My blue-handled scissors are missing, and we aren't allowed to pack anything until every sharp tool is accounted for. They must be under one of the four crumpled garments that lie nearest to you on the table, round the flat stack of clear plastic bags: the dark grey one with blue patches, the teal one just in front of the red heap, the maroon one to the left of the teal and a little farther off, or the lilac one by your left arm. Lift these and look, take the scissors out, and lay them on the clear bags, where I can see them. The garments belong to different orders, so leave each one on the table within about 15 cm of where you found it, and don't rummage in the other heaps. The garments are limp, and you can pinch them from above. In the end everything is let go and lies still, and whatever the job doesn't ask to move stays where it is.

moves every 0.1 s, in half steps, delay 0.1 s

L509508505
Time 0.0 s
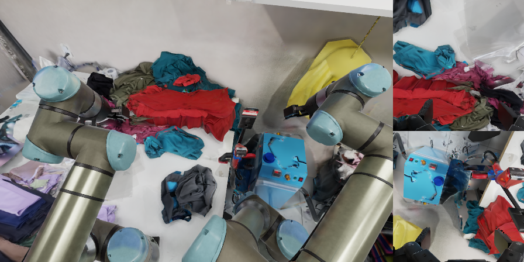C551 R595638378499589546400501496088 L428636371498588548400500496088

L536530519495500496500
L575562534489500490500
L613598545482498485500
L646626542475498485500
L672648530471496486500
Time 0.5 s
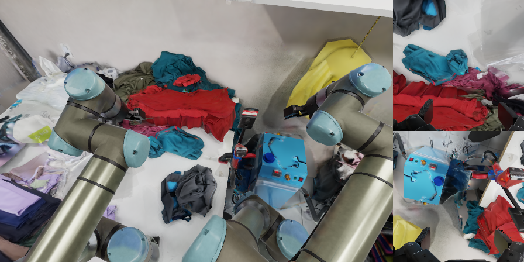C551 R595638378499589546400501496088 L442648378503591541400506495088

L687664505468496489500
L689674479467494493500
L682676451467492497500
L663670427468490502500
L639658410472490507500
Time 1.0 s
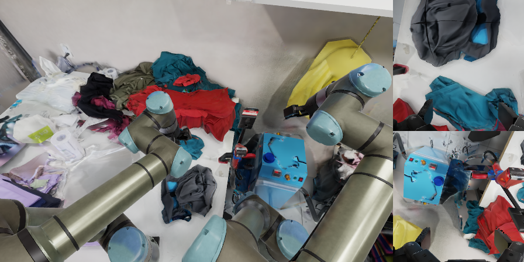C551 R595638378499589546400501496088 L484686375508598517401510488088

L608640406476492509500
L581616414482492511500
L554586430487494508500
L533552454492496506500
L513522479
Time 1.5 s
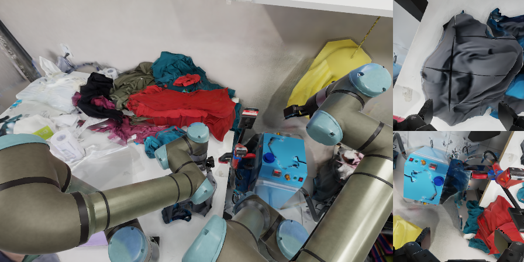C551 R595638378499589546400501496088 L505714356501600501402501481088

L502506494
hold
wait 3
L499506502500502500500
L499514504
L497522503500506500500
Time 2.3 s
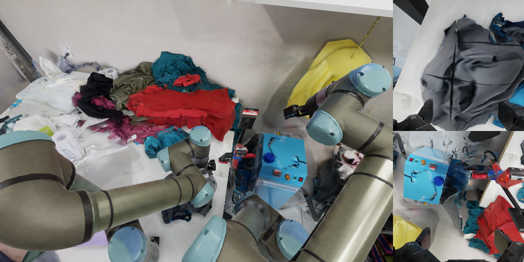C551 R595638378499589546400501496088 L506716354500600500402500481088

L497524503
L497516503
L497514503499502502500
L497516503499504502500
L497522503500506500500
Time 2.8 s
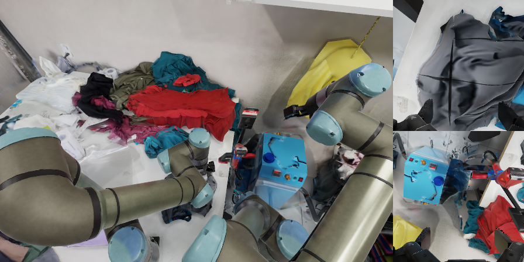C551 R595638378499589546400501496088 L505720355500600500401500484088

L497524503
L497516501
L500514500
L500516500
L499522502
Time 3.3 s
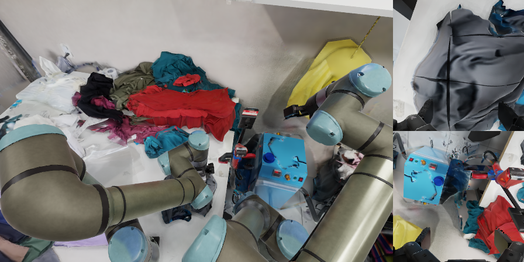C551 R595638378499589546400501496088 L505724356500600500401500486088

L497524501499502502500
L498516499
L498514499
L500514500
L500516500
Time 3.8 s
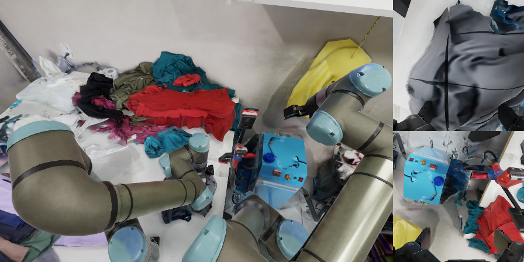C551 R595638378499589546400501496088 L505728356500600500401500487088

L500516500
L500514500
L500514500
L498510499
L498510499
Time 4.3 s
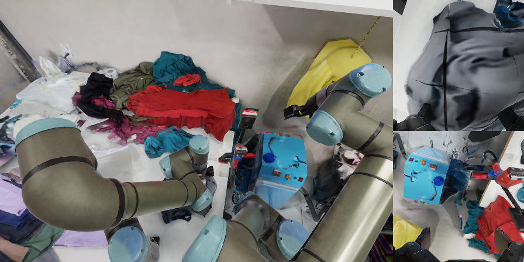C551 R595638378499589546400501496088 L505731356500600500401500487088

L498510499
L498510499
L498510499
L500500500
L500500500500500500500
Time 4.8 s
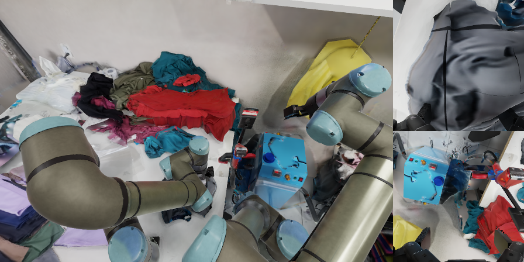C551 R595638378499589546400501496088 L505732356500600501401500487088

L498498499
hold
hold
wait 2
L498498499
L500496500499500502500
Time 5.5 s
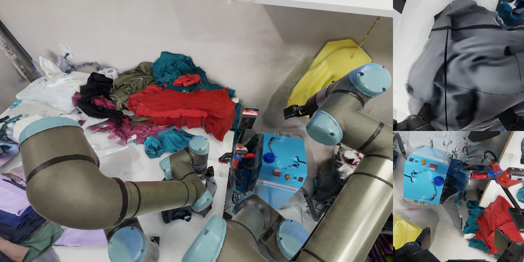C551 R595638378499589546400501496088 L505732356500600501401500487088

L500492500499500502485
L502490501500500500485
L500490500500500500467
L500492500500500500481
L502494501500500500460
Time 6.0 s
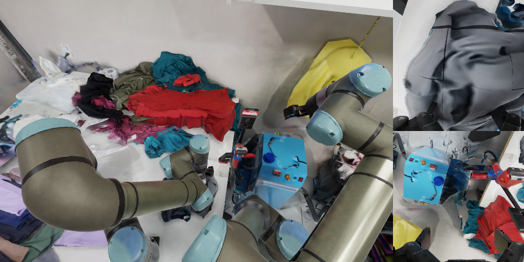C551 R595638378499589546400501496088 L505730356500600500401500487066

L502494501500500500460
L502496501500500500460
L502496501500500500460
L502494501
L500488500
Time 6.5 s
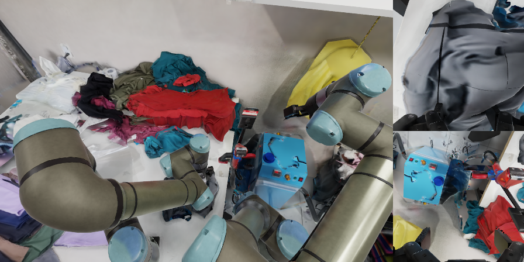C551 R595638378499589546400501496088 L505729356499600500401499487059

L498448499
L496412501
L481388500
L465394498
L442406497
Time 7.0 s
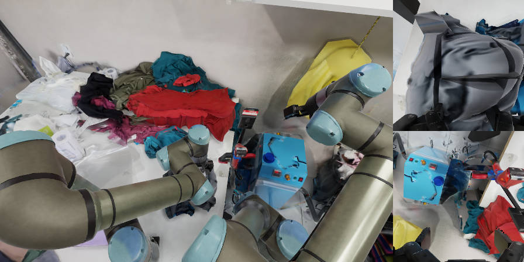C551 R595638378499589546400501496088 L504716356499600500401499487059

L429416497
L417426495
L415428494
L413430493
L413430493
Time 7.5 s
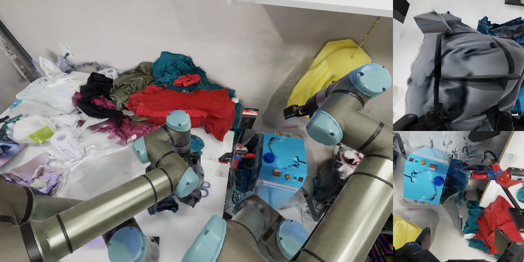C551 R595638378499589546400501496088 L485696354499600500401499487059

L413430493
L413428495
L413428495
L412430493
L444456496
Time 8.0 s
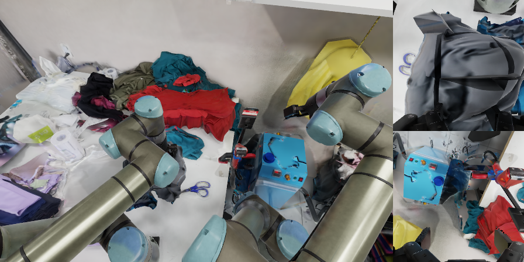C551 R595638378499589546400501496088 L465680353499600500401499487059

L477480499
hold
hold
hold
hold
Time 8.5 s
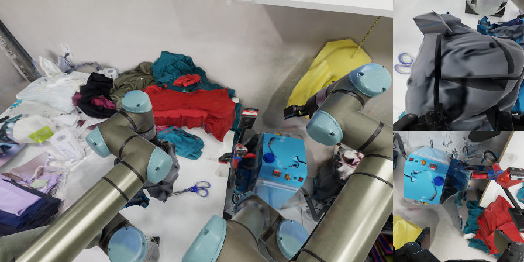C551 R595638378499589546400501496088 L460676352499600500401499487059

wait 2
L470476500
L439452498
L417432497
L417432497
L417432497
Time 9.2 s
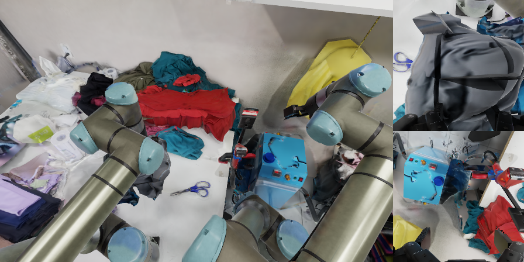C551 R595638378499589546400501496088 L451669352499600500401499487059

L417432497
L417434497
L417434497
L446458498
L477482499
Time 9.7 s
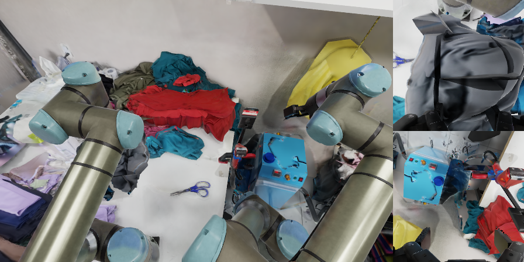C551 R595638378499589546400501496088 L431652352500600500401500487059

hold
hold
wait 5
R491500501500496500500
R463500502498488499500
R425500504496474499500
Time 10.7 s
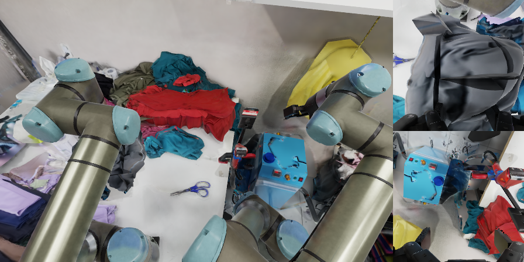C551 R594638378498589546400501495088 L429651351500600500401500487059

R386498501496460499500
R357498491494448500500
R335498477494440500500
R323498460492436497500
R319498442493432496500
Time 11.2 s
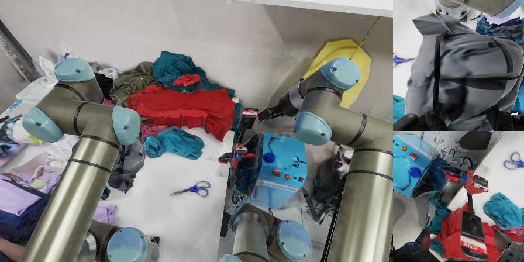C551 R569637376485590540406500465088 L429651351500600500401500487059

R323496424493430496500
R335496409493430496500
R352496400495436496500
R376498400496442494500
R402498409498452495500
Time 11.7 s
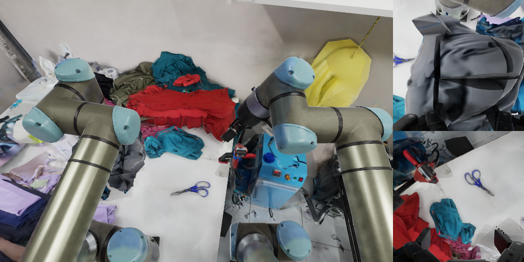C551 R527637356470593522442500419088 L429651351500600500401500487059

R432498428497462497500
R459498454498476499500
R483498481498490499500
R495500496
hold
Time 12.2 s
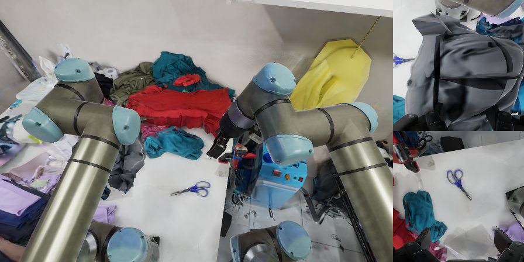C551 R515636344468594513461500408088 L429651351500600500401500487059

hold
hold
R496510507501498498500
R485540525499490496500
R471584547498480489500
R455632563497470484500
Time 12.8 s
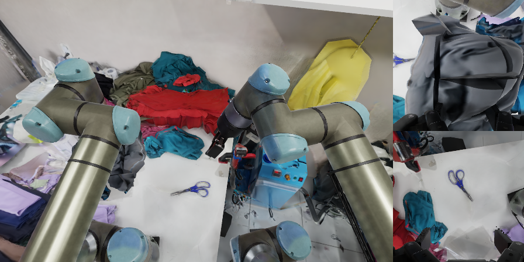C551 R513641347470594512465500406088 L429651351500600500401500487059

R440670564498462480500
R431704548497456478500
R428724526498454474500
R433734498498452474500
R444728472500452477500
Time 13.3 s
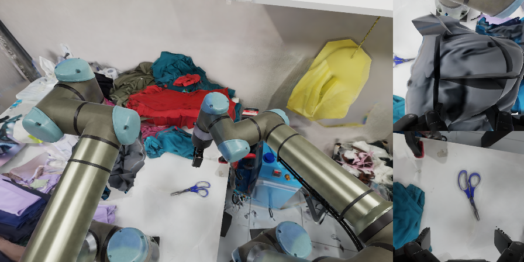C551 R499683358484599503496502400088 L429651351500600500401500487059

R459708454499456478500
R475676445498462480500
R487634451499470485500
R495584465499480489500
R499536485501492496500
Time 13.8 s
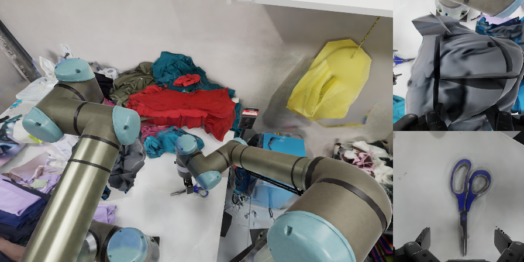C551 R492724348499600500527500404088 L429651351500600500401500487059

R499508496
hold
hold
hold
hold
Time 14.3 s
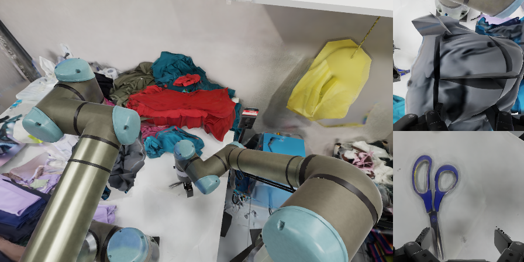C551 R491727347500600500529500404088 L429651351500600500401500487059

hold
R498504506500496500483
R495506513500492500483
R493510519500490500483
R493508521500490500500
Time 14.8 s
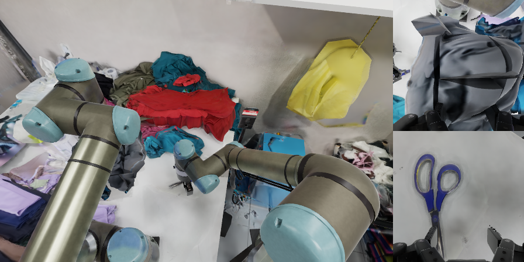C551 R491727348500600500531500405071 L429651351500600500401500487059

R495508515500492500500
R494506517500492500483
R494508517500492500483
R491508520500490500483
R491510520500488500500
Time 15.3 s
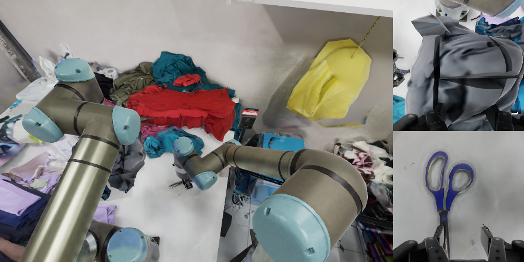C551 R490729352500600500538500407054 L429651351500600500401500487059

R492508516500492500500
R495510515500492500484
R495510515500492500484
R494514517500490500485
R494514517500490500500
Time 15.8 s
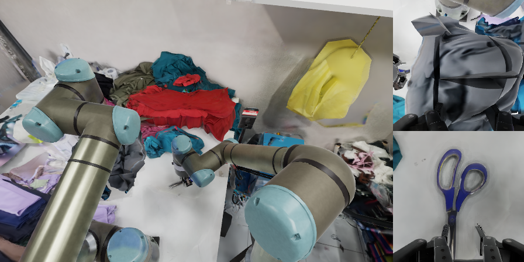C551 R488731356500600500544500410038 L429651351500600500401500487059

R496510511500492500500
R497512508
R499514504
R499518504
R499516502
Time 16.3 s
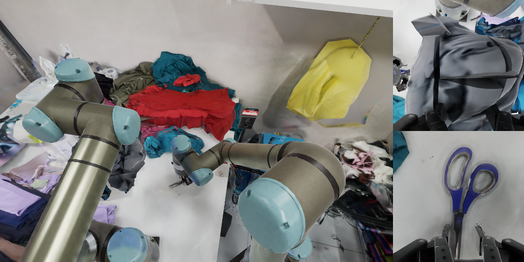C551 R487734358500600500548500412037 L429651351500600500401500487059

R500516500
R500514500
R500512500
R500510500
R500510500
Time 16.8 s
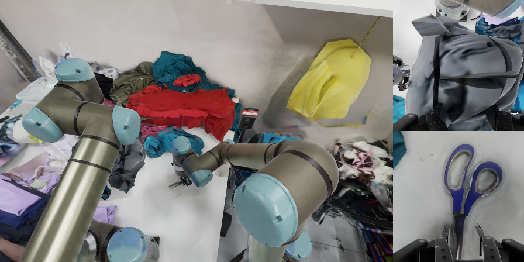C551 R487737358500600500548500412037 L429651351500600500401500487059

R501512498
R501510498
R503510499
R500508500
R500508500
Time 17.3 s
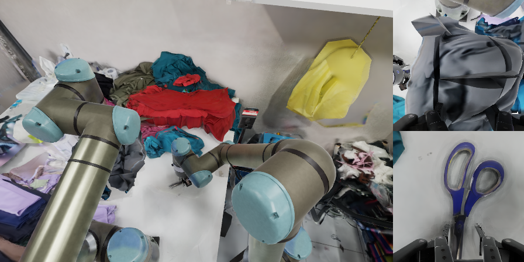C551 R487738358500600500548500412037 L429651351500600500401500487059

R500508500
R500508500
R501508498
R501508498
R501508498
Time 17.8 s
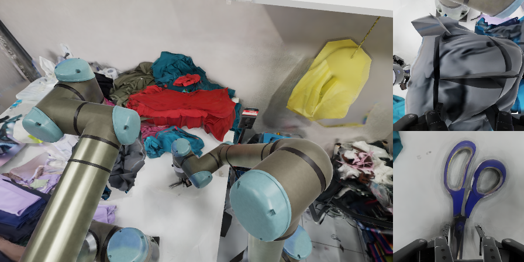C551 R487740358500600500548500412037 L429651351500600500401500487058

R500508500
R500508500
R500508500
R500506500
hold
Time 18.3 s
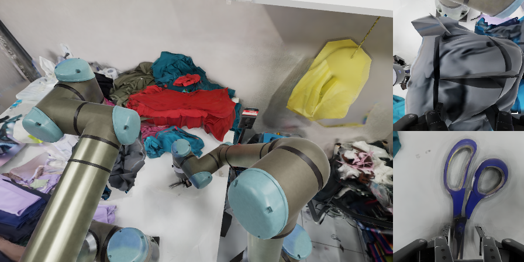C551 R487741358500600500548500412037 L429651351500600500401500487058

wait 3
R501500498
R501496498498502499500
R501496498498502499490
R500496500498500499490
R499498502500500500472
R499498502500500500481
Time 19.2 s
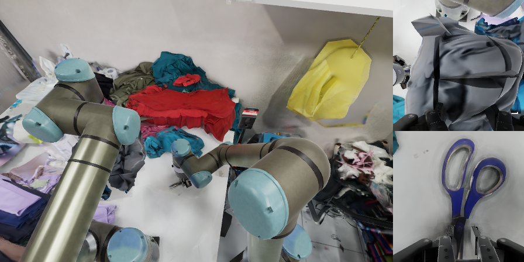C551 R487741358500600499547499412028 L429651351500600500401500487058

R499498502500500500483
R499498502500500500494
R499498502500500500494
R499500502502500501494
hold
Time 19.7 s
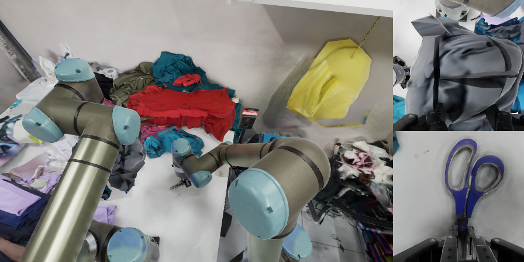C551 R487741358500600499548499412016 L429651351500600500401500487058

hold
hold
hold
R501500498500500500485
hold
hold
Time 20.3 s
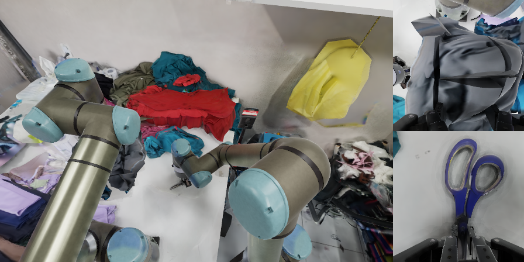C551 R487741358500600499548499412016 L429651351500600500401500487058

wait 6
R500498500
R500494500
R500448500
R499406502
R497374514
R499378523
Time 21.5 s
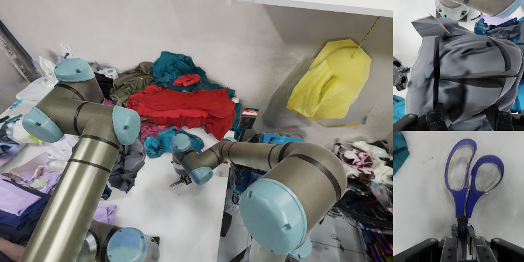C551 R488733358500600499548499412016 L429651351500600500401500487058

R498386548
R497394563
R497406583
R497412588
R497418594
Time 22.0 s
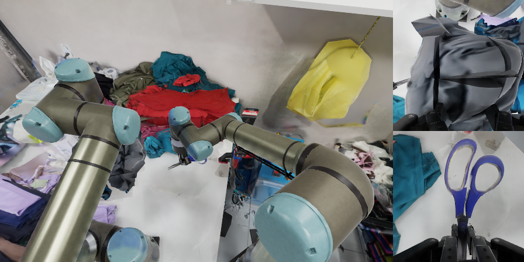C551 R487705371500600500548500412016 L429651351500600500401500487058

R495420594
R495420594
R497420594
R497420594
R497420594
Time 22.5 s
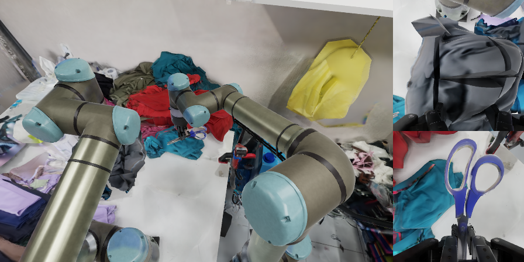C551 R486686392500600500548500412016 L429651351500600500401500487058

R497420594
R497420594
R497420594
R495422594
R499452559
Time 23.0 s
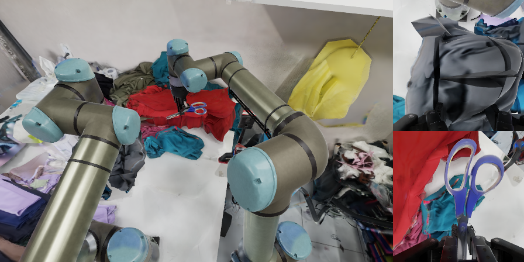C551 R485667413500600500548500412016 L429651351500600500401500487058

R500482525
hold
hold
hold
L507508509
L528528529
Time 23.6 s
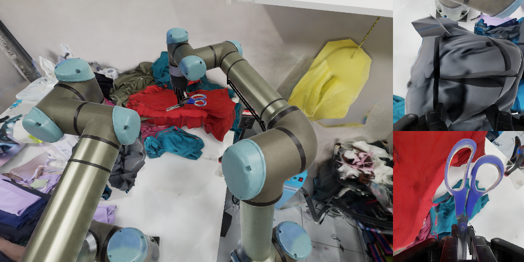C551 R485663419500600499548499412016 L430651352500600500401500487058

L561560555
L595592573
L628620578
L654642570
L671660550
